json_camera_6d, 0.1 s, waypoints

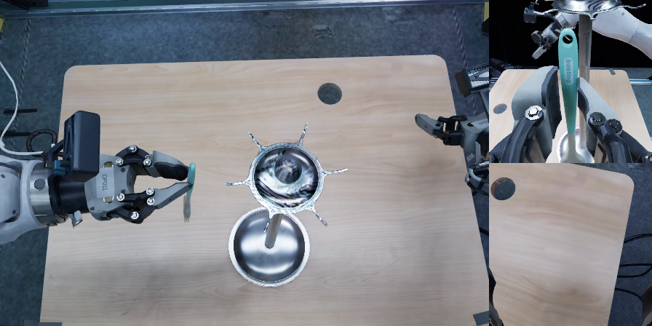R 350 -94 871, -23 -53 82, 96 -25 10, 126. L -71 19 613, 99 -11 -2, 9 94 -34, 13. Camera 932, 0 -35 -94
{"right": {"position": [0.350, -0.094, 0.871], "rotation": [-0.153, -0.809, -0.568, 0.962, -0.253, 0.102], "gripper": 0.126}, "left": {"position": [-0.071, 0.019, 0.613], "rotation": [-0.054, -0.337, -0.940, 0.093, 0.936, -0.341], "gripper": 0.013}}

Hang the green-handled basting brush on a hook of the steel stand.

{"right": {"position": [0.350, -0.094, 0.871], "rotation": [-0.153, -0.809, -0.568, 0.962, -0.253, 0.102], "gripper": 0.126}, "left": {"position": [-0.065, 0.022, 0.610], "rotation": [-0.093, -0.333, -0.938, 0.119, 0.932, -0.343], "gripper": 0.000}}
